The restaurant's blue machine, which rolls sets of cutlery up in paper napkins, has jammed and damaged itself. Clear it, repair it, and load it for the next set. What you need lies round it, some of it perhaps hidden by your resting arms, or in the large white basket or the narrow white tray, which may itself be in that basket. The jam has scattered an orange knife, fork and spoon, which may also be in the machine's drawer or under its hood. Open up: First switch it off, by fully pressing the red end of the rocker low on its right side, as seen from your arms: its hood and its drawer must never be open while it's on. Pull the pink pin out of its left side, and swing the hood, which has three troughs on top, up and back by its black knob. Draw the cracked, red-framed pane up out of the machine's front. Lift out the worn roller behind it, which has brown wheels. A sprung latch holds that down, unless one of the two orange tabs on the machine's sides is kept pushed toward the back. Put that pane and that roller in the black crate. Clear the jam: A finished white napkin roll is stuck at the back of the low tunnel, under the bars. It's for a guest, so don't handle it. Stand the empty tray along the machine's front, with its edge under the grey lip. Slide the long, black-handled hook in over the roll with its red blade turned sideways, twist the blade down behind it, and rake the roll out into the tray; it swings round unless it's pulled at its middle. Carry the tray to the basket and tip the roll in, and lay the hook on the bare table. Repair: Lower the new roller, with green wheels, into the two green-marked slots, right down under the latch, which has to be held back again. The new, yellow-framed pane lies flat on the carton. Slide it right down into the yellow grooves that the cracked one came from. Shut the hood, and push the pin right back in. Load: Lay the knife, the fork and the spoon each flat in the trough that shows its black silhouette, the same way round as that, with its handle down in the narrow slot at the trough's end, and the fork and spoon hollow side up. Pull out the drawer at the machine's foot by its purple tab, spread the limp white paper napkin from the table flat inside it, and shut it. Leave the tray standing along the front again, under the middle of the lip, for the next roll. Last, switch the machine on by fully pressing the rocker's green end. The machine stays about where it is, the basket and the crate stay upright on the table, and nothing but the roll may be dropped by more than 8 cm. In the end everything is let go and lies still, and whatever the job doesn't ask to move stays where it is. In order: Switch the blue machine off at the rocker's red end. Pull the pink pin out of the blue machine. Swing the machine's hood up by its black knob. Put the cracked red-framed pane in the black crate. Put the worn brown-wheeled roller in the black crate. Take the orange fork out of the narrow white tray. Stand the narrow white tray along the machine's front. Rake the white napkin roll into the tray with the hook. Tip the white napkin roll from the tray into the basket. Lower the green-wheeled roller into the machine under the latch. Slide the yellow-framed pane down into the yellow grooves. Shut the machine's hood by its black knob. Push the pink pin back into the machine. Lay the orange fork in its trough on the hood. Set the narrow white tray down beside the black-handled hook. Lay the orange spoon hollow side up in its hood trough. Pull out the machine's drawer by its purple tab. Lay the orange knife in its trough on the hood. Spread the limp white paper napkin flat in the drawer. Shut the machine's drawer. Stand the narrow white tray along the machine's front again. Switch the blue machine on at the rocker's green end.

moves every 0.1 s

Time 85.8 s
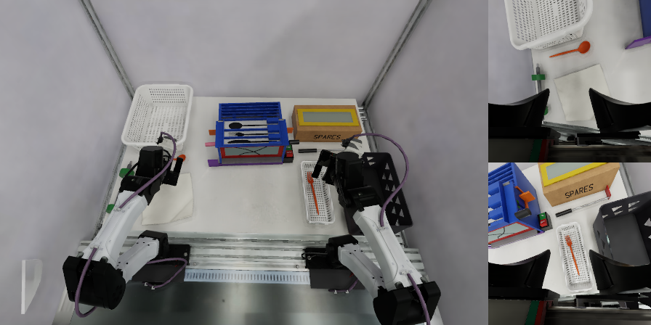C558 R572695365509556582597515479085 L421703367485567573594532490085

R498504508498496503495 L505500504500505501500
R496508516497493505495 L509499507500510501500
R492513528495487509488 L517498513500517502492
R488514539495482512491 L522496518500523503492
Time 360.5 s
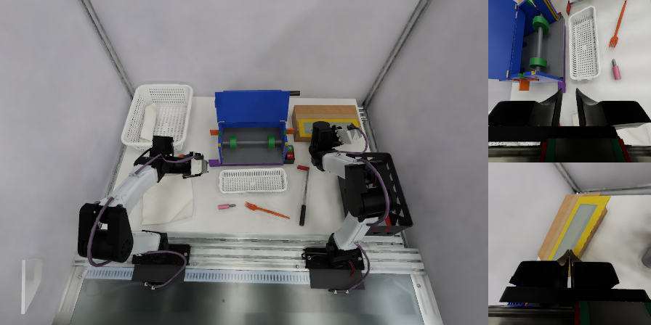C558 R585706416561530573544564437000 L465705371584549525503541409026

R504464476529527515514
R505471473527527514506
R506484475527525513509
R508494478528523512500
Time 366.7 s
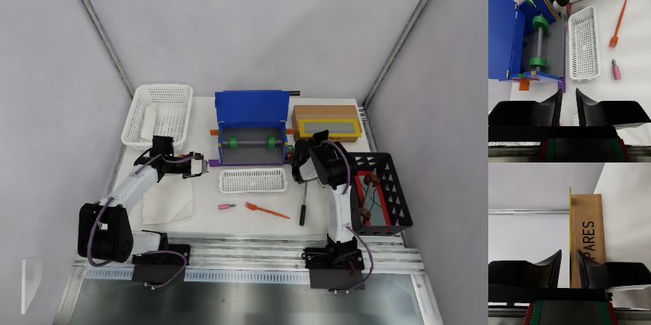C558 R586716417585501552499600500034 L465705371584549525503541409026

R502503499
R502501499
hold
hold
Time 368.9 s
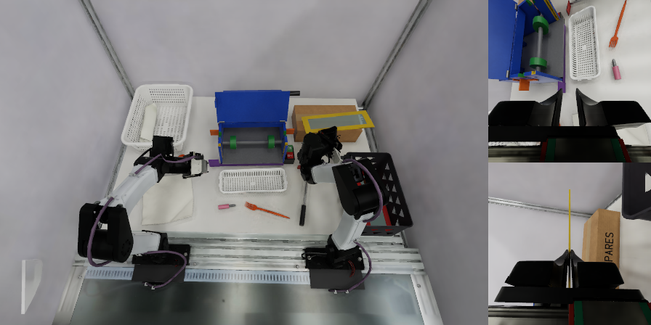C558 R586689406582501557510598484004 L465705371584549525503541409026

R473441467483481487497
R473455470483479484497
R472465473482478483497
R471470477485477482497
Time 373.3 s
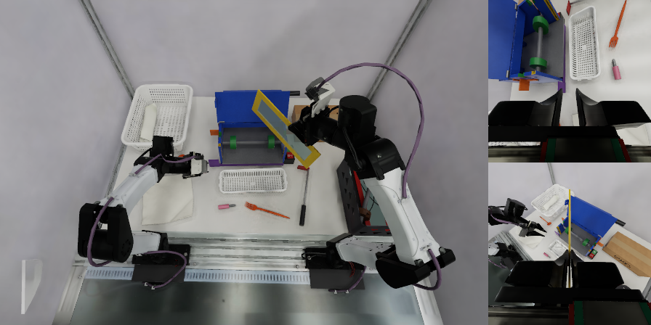C558 R530637368436532570575506566004 L465705371584549525503541409026

R500495500
hold
R500504502
R500504501
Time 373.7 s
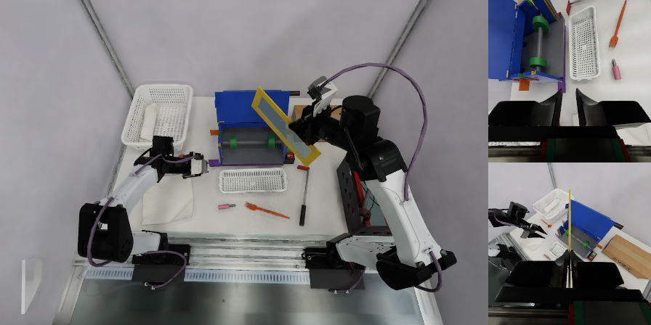C558 R530636368435529570575506566004 L465705371584549525503541409026

R501505501
R501504501
R501505501
R501504501
R501504501
R501504501
R501504501
R501504501
R501504501
R500504501
R500504501
R493505501498493495497
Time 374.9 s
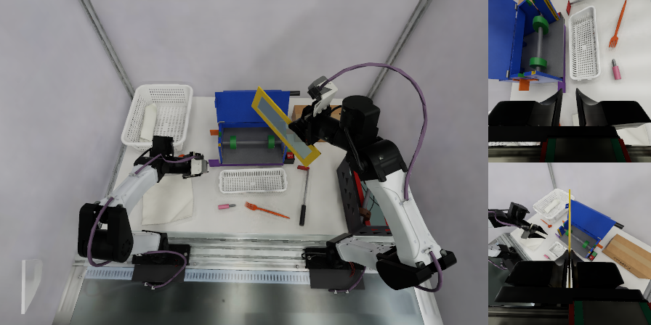C558 R530636368435530570575506566004 L465705371584549525503541409026

R486505502497486491497
R480507504497479488497
R477507504498473487497
R478513504499470488497
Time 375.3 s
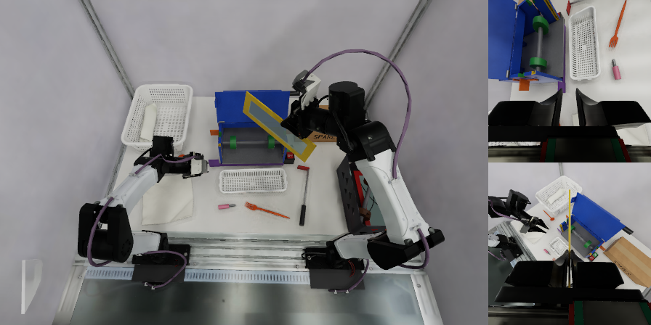C558 R524639372429540558564503577004 L465705371584549525503541409026

R478518506500468489497
R482525511500469491497
R483528514500470493497
R486524511501474496497
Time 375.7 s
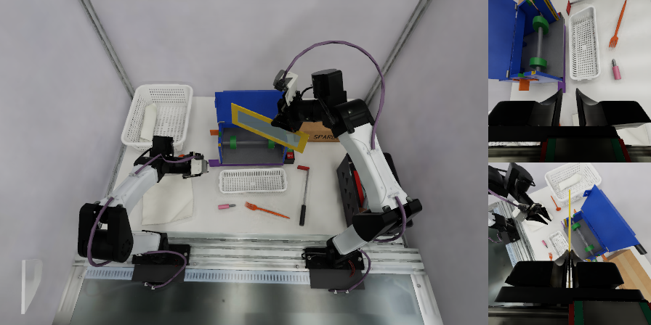C558 R518647379423549540547501588004 L465705371584549525503541409026

R487522511501474498497
R486520511502474499497
R487515511502475500497
R486520513501475499497
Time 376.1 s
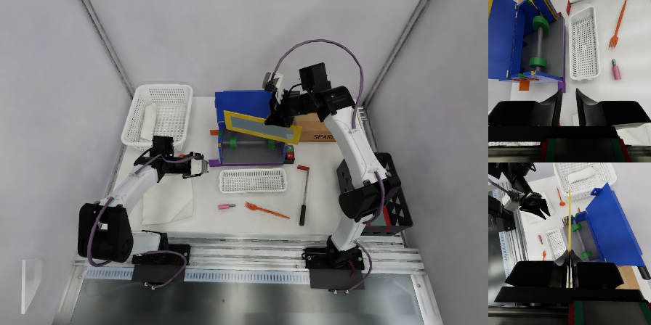C558 R513658388419553523527499596004 L465705371584549525503541409026

R488522510499475499497
R489520507498476500497
R494514498497481501497
R498512491496484502497
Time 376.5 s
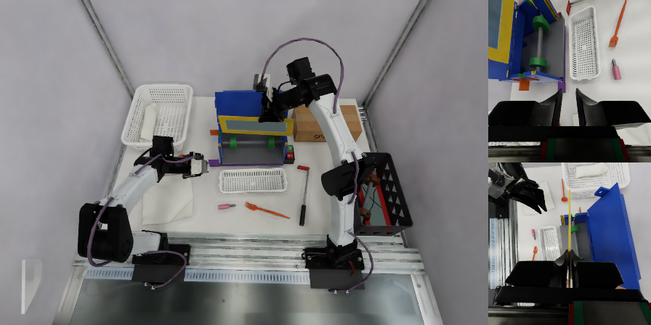C558 R509666396419557510510497599004 L465705371584549525503541409026

R500508486496487502497
R499504487496488504497
R498504490496489504497
R498505490495491504497
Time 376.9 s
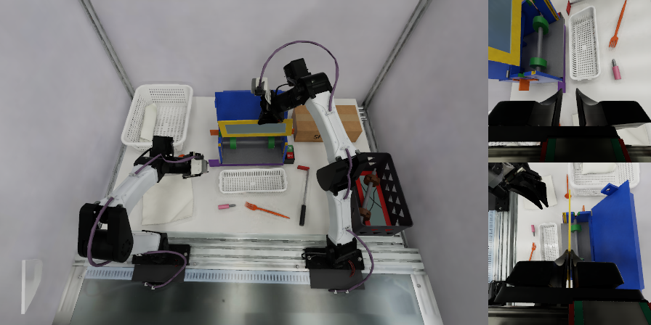C558 R509669397419558505503496600004 L465705371584549525503541409026

R499502489495492504497
R501501486495494504497
R501500485495495505497
R500501485495495505497
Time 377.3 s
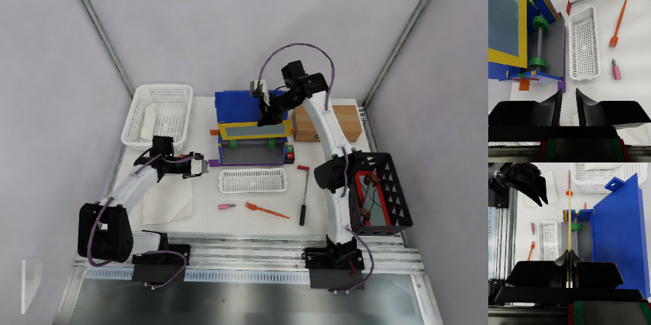C558 R508674397420560501501499600004 L465705371584549525503541409026

R501500485496495506497
R501487486500496507497
R501482486501496508497
R501476486502496508497
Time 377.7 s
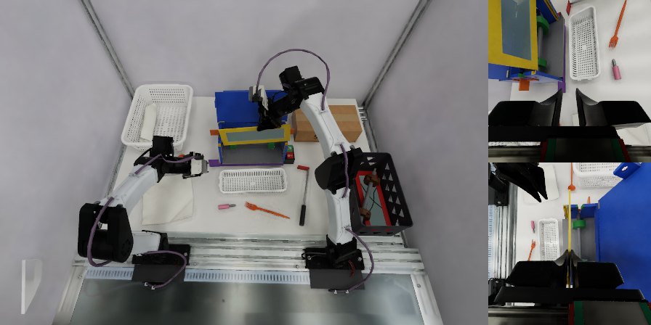C558 R508679397421561499500502600004 L465705371584549525503541409026

R501474485502496508497
R501476484501496507497
R501477484500496507497
R501479485499496507497
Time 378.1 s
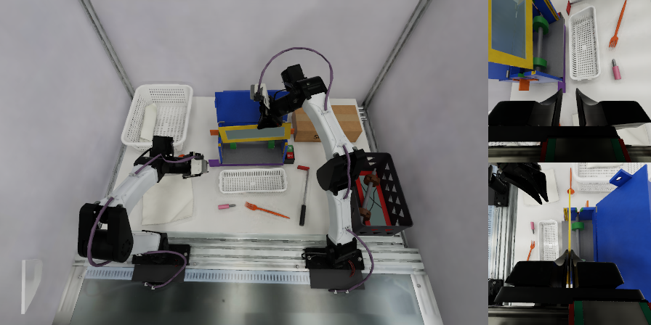C558 R509675397419559500499498600004 L465705371584549525503541409026

R500486487498497505497
R499495490497497503497
R498501494497498501497
R498504497
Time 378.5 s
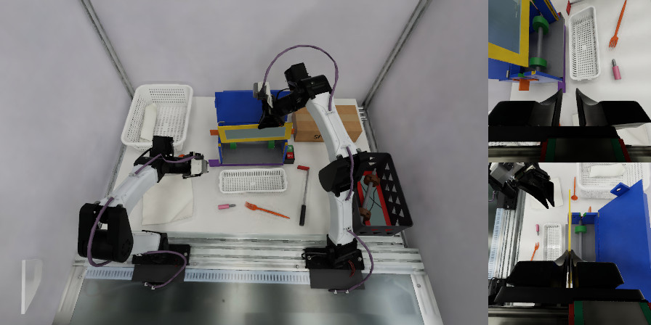C558 R509672394417555498497500600004 L465705371584549525503541409026

R499504500
R499504502
R499503502
R499503503
R499503503
R499503503
R499503503
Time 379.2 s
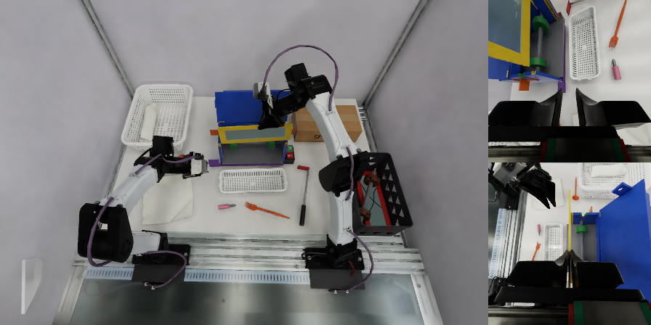C558 R509672393417555497497500600004 L465705371584549525503541409026

R499504503
R499504503
R499503502
R500502501
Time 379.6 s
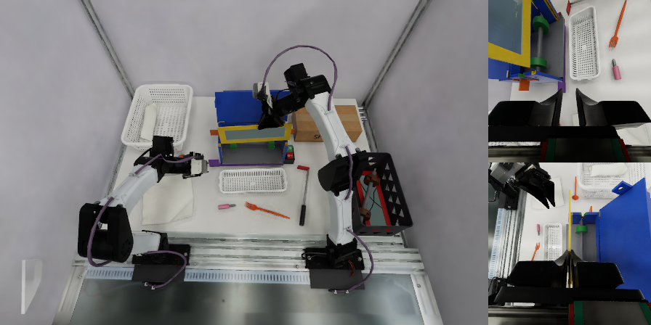C558 R509672394417555497497501600004 L465705371584549525503541409026

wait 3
R497499500
R495498499501501499497
R493498500
R494498500
R495498500
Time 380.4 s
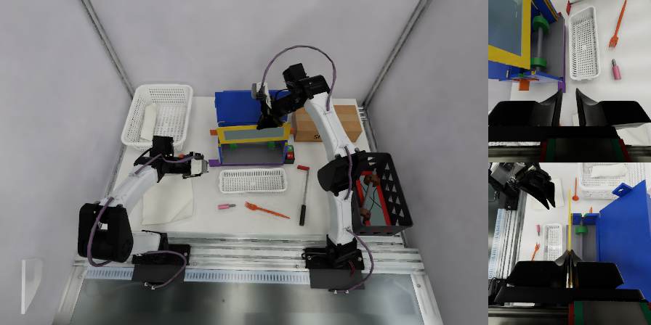C558 R508672394417555497496500600004 L465705371584549525503541409026

R498500501
R499502502501502498497
R499503502501502498497
R500505501
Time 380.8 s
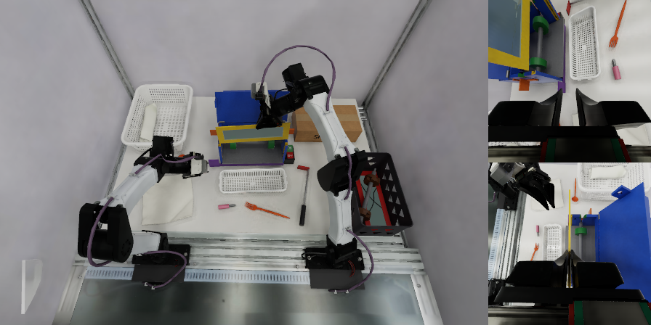C558 R507672394416555497496499600004 L465705371584549525503541409026

R500506500
R500505499500502498497
R501500499501502498497
R501497499502502498497
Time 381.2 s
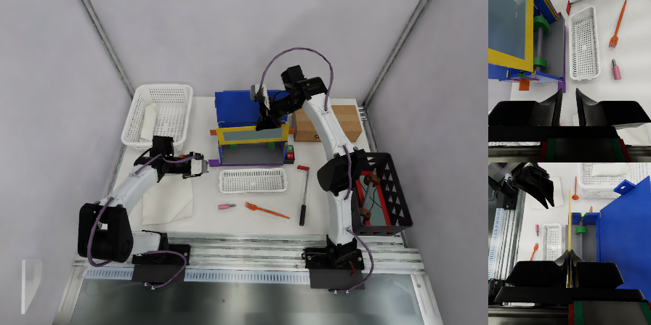C558 R507675394417555496496501600004 L465705371584549525503541409026

R501495498502502498497
R501495498502502498497
R501495497
R501495497
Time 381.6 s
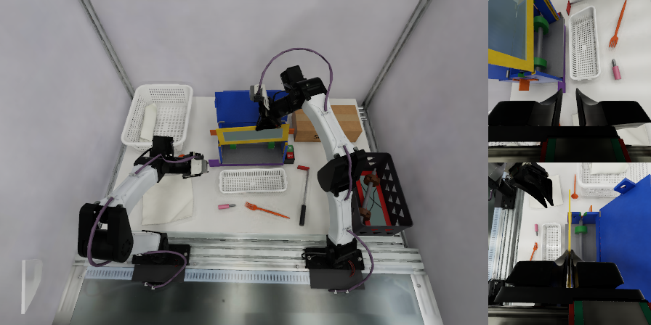C558 R507675394418556497497500600004 L465705371584549525503541409026

R501495498
R501497499
hold
R500503501
